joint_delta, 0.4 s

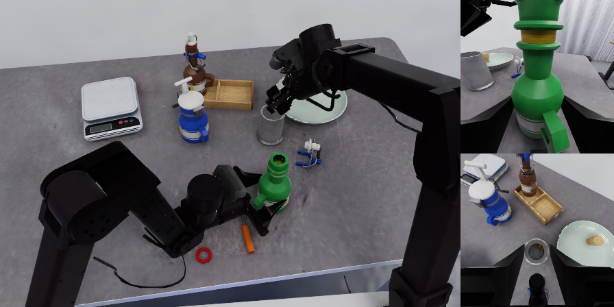R joints 13 108 85 -29 -16 -21, 472 -150 137, 49 40 -77, 63 -78 0, 45. L joints -52 124 45 68 14 4, 276 -115 53, 38 -90 -20, -92 -39 1, 70. Camera -117 14 717, 60 -6 -80, -10 -100 0

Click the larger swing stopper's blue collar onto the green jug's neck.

R500499499500501501501 L501499494501502502459
